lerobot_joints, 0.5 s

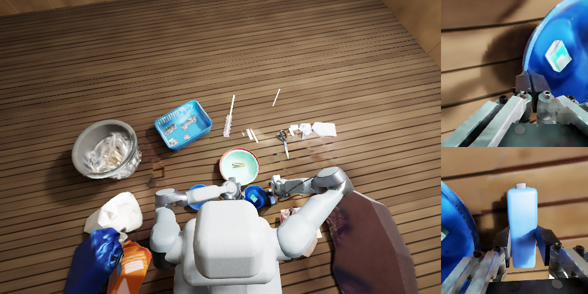R joints 9 41 -114 89 123 -12 20, 278 -342 47, 0 0 -100, 10 -100 0, 30. L joints 27 -73 59 -84 -123 14 -50, 269 -134 80, -1 -37 -93, 1 -93 37, 2. Camera 30 13 1517, 40 0 -92, -3 -100 -1
{"right_j1.pos": 9.4, "right_j2.pos": 40.5, "right_j3.pos": -113.6, "right_j4.pos": 89.3, "right_j5.pos": 123.0, "right_j6.pos": -11.7, "right_j7.pos": 20.3, "right_grip.pos": 30, "left_j1.pos": 27.3, "left_j2.pos": -73.1, "left_j3.pos": 59.0, "left_j4.pos": -83.8, "left_j5.pos": -123.4, "left_j6.pos": 13.6, "left_j7.pos": -50.2, "left_grip.pos": 2}

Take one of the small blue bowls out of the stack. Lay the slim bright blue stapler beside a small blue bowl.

{"right_j1.pos": 5.5, "right_j2.pos": 40.8, "right_j3.pos": -110.6, "right_j4.pos": 86.6, "right_j5.pos": 125.9, "right_j6.pos": -10.2, "right_j7.pos": 20.7, "right_grip.pos": 0, "left_j1.pos": 27.4, "left_j2.pos": -75.1, "left_j3.pos": 59.5, "left_j4.pos": -78.6, "left_j5.pos": -122.6, "left_j6.pos": 15.1, "left_j7.pos": -47.4, "left_grip.pos": 0}
